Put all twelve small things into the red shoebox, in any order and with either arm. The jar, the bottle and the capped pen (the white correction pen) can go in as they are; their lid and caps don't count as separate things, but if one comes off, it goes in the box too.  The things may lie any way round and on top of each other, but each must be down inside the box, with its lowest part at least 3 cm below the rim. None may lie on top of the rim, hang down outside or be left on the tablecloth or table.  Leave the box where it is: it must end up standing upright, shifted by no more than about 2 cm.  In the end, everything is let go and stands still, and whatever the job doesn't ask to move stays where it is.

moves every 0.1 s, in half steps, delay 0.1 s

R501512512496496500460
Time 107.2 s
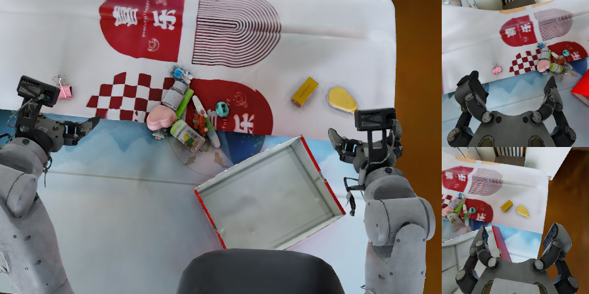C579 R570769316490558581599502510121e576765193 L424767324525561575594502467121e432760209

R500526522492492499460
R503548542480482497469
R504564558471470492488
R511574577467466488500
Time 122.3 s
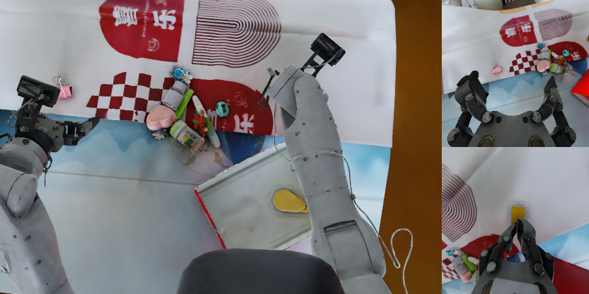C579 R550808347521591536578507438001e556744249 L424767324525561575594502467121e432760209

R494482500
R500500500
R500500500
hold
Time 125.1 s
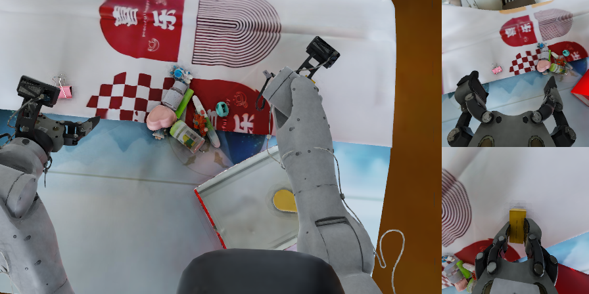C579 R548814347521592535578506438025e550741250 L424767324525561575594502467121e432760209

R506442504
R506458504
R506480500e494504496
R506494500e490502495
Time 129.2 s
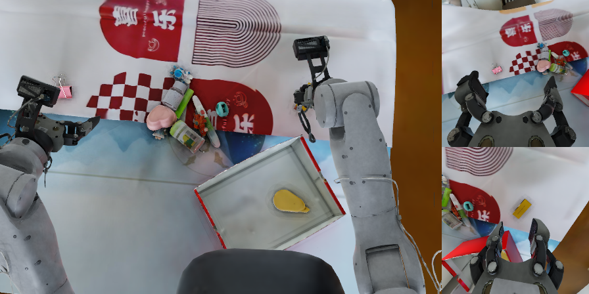C579 R549793339488592536597504523064e577750242 L424767324525561575594502467121e432760209

R517536515499440488510
R513534513499440488500
R509530511501442490500
R509528511501442490500
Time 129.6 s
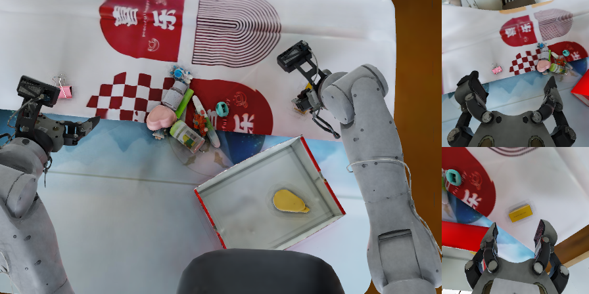C579 R549801341480594527577498564082e582744247 L424767324525561575594502467121e432760209

R509524511501450492500
R507520511503458492500
R503522508502476496500
R502528506500492498500
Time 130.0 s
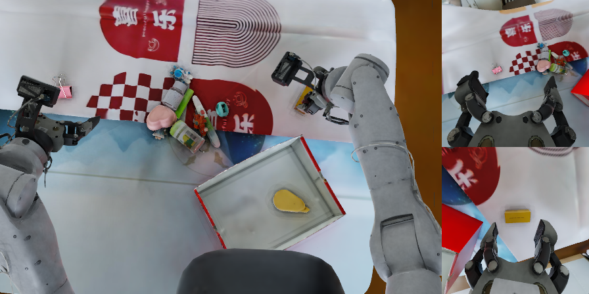C579 R551807342476595521551494586082e582738252 L424767324525561575594502467121e432760209

R502516504e503488508
R498502502e508490505
R504494504
R506496504
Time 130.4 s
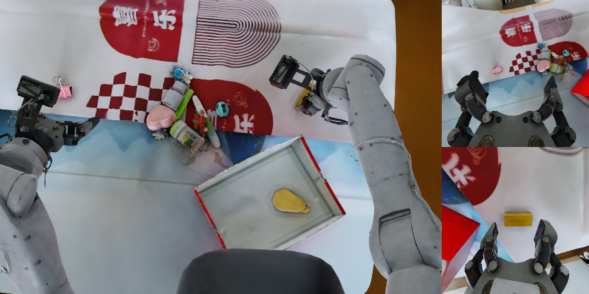C579 R550810342476595519549494587082e581737254 L424767324525561575594502467121e432760209

R502496504
R502496504
R502498502
hold
hold
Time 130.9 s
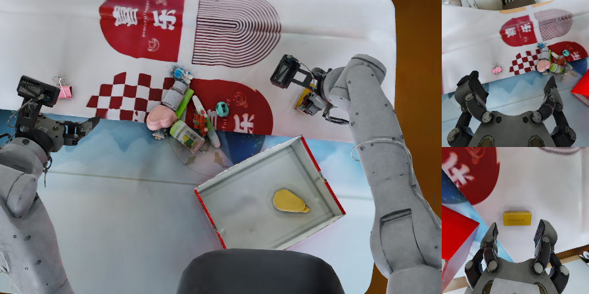C579 R551810342476595520549494587082e582736254 L424767324525561575594502467121e432760209

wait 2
R500512502
R500526502
R500536498
R498538498
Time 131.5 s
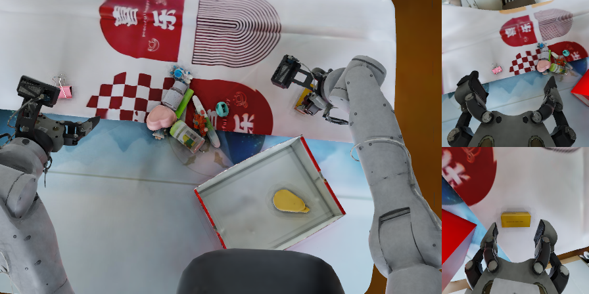C579 R551813343476595521549493587082e581736254 L424767324525561575594502467121e432760209

R498530498
R498524498
R496518498
R498514498
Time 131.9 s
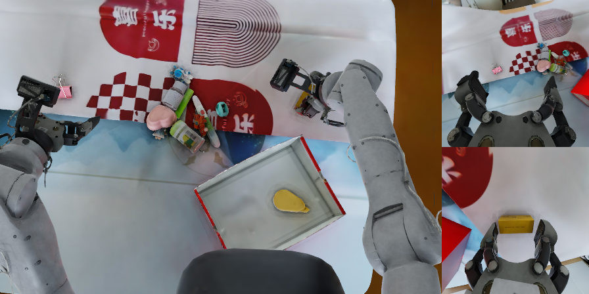C579 R551818343476595521549494587082e578735255 L424767324525561575594502467121e432760209

R498508498500498500460e504494504
R498504498500498500460e506494502
R504502500500498498460
R504502500500500500460
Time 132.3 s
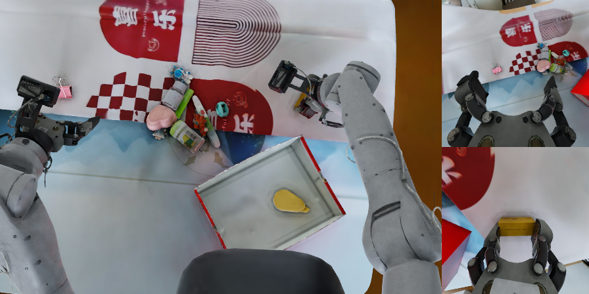C579 R550819343475595520548494587067e578734256 L424767324525561575594502467121e432760209

R502502498500500500460
R502502498500500500460
R502486498
R500468498
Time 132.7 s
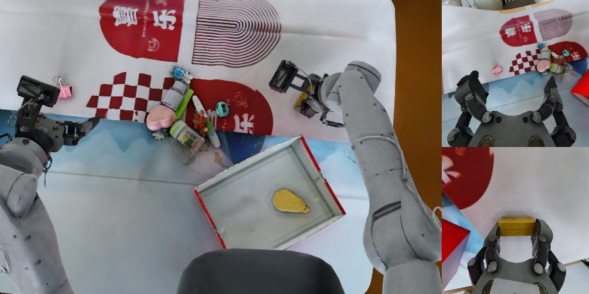C579 R551819343476595520548494587067e579734256 L424767324525561575594502467121e432760209

R498444502
R498432502
R500442502
R500458502
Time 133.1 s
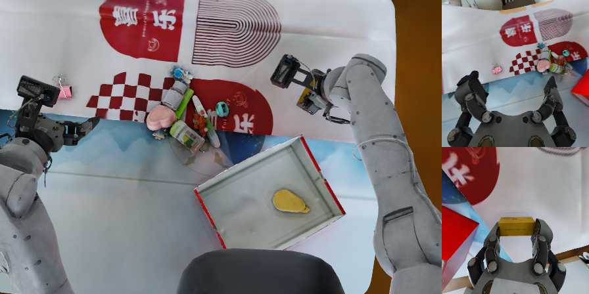C579 R551808343476595520548494587067e583735254 L424767324525561575594502467121e432760209

R502482500
R500494500
hold
hold
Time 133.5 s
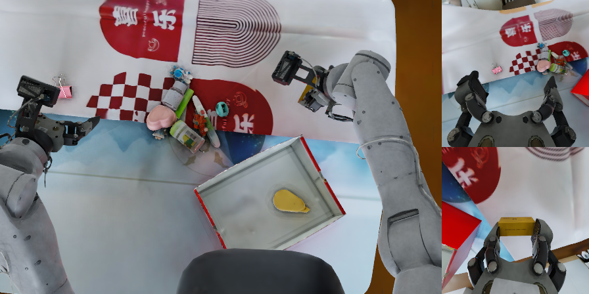C579 R551805343476595521548493587067e585735254 L424767324525561575594502467121e432760209

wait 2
R498482498500502500490
R498462498500504500490
R489434479500512500490
R481418461498520502490
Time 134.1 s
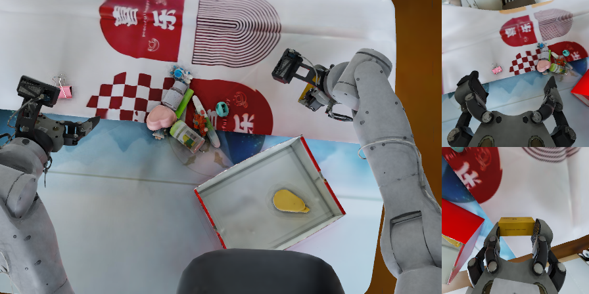C579 R550799341477595521551494586067e587736252 L424767324525561575594502467121e432760209

R463426427500522504490
R455440401500524502490e558518452
R448456382498522502490e561508454
R454462380498520498490
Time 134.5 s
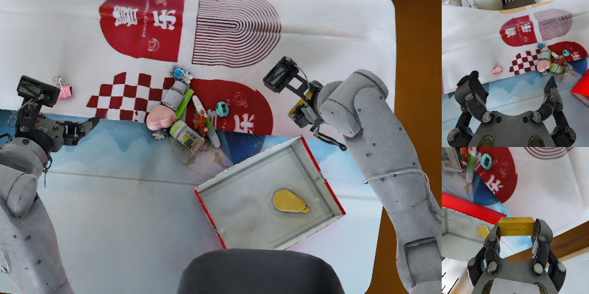C579 R543785326479595523567497574067e595739245 L424767324525561575594502467121e432760209

R458478393498522500490
R465492407500522500490
R473532430500526500490
R476570442498526502490e512510479
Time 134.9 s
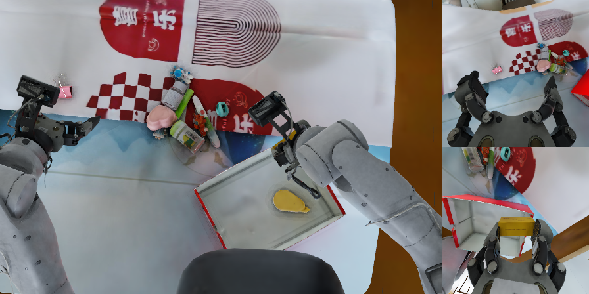C579 R534782306483595526580498560067e604738240 L424767324525561575594502467121e432760209

R483608457496522502490e506516476
R494622472498516500490
R499612484498508500490
R497592486
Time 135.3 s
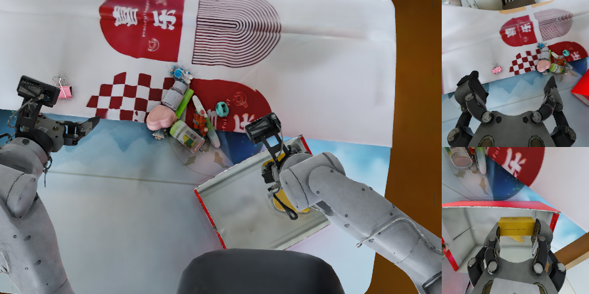C579 R532801299485595528588500547067e604742235 L424767324525561575594502467121e432760209

R496566494
R498552496
R496536498e494504504
R498528500e494500506
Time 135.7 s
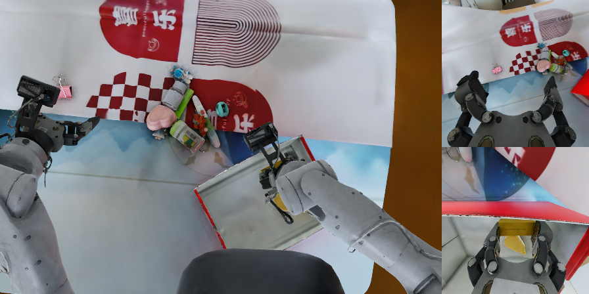C579 R531814298485595527588501547067e602745232 L424767324525561575594502467121e432760209

R498514502500500498514
R498502504500500500513
R496498502500498500510
hold
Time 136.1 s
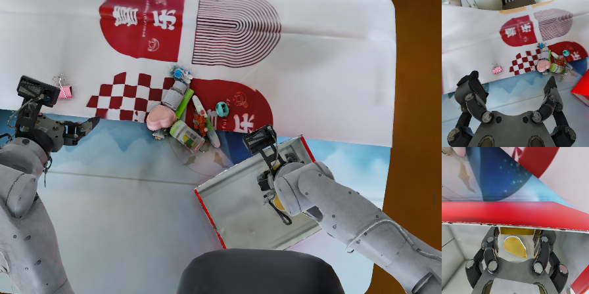C579 R531817298485595527588500547078e602746233 L424767324525561575594502467121e432760209

hold
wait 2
R500482502
R500466502
R498434506
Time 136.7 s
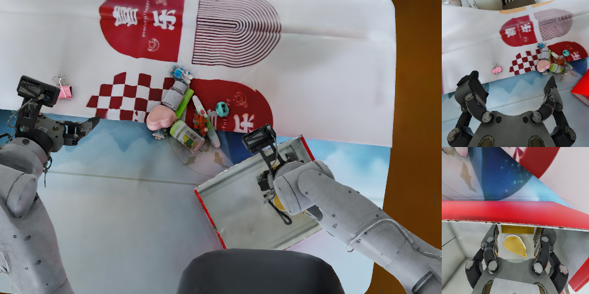C579 R531815297486595526588500547078e602745234 L424767324525561575594502467121e432760209

R500410506
R491388519506500502475
R484380527508498505475
R469402542508498505484e494454552
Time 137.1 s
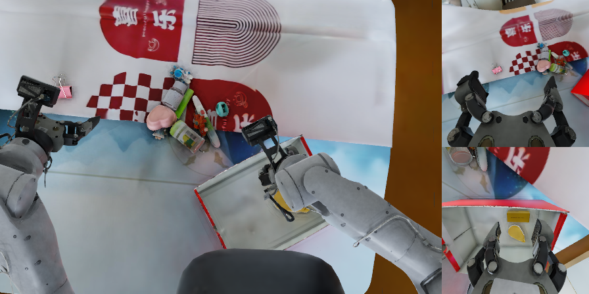C579 R530797299485595527588500548063e603740238 L424767324525561575594502467121e432760209

R460428553508498505500e482456559
R449472569510496503500
R438504578508496503500
R428536579504498502500
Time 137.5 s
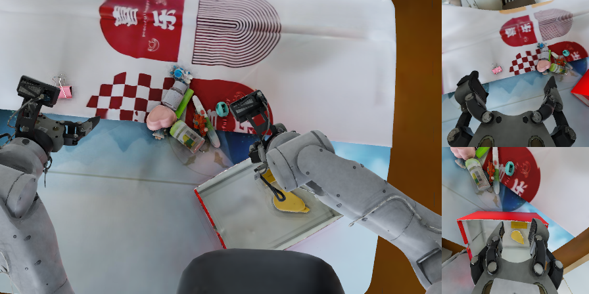C579 R522787310482593531587500549054e598734248 L424767324525561575594502467121e432760209

R422548585504498502500
R424560579504498502500e405498537
R428562575e400496531
R446560560502500500500
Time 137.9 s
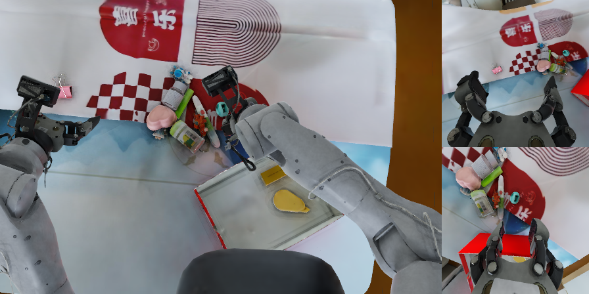C579 R507797327480592534586500551054e581735255 L424767324525561575594502467121e432760209

R455556545502500502500
R474546524
R487538509
R494522500
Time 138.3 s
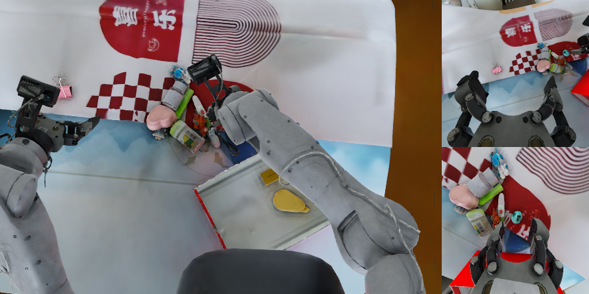C579 R500807336479591535586500551054e567735257 L424767324525561575594502467121e432760209

R496510496
hold
hold
R500516500500500500491
R500530502500500500491
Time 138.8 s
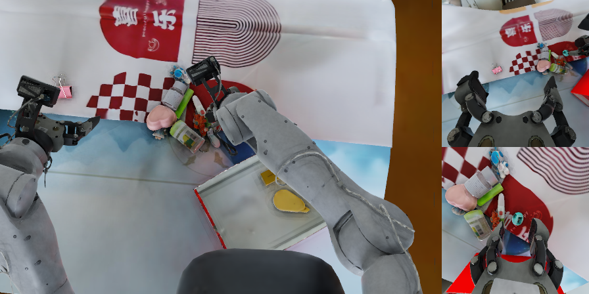C579 R500809336479591535586500551052e565736257 L424767324525561575594502467121e432760209

R502540500500500500495
R500542498
R500536498
R500526498
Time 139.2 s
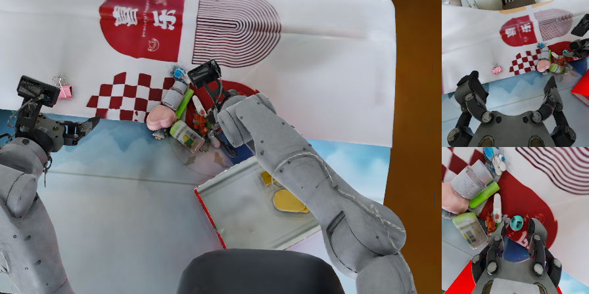C579 R500816336479591535586500551046e562737256 L424767324525561575594502467121e432760209

R500518500
R500516500
R500508498500500500460
R498504498500500500460
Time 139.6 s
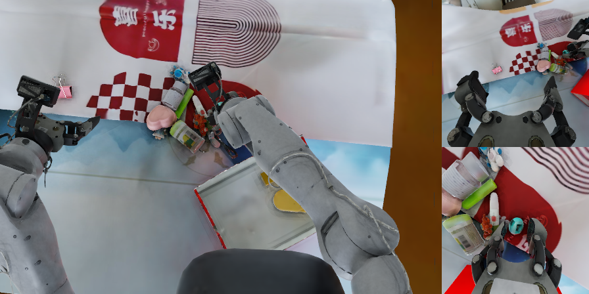C579 R500820336479591535586500551039e560737255 L424767324525561575594502467121e432760209

R500500500500500500468
R502502500500500500472
R500500500500500500472
R500500500500500500472
R500484500
R500468500
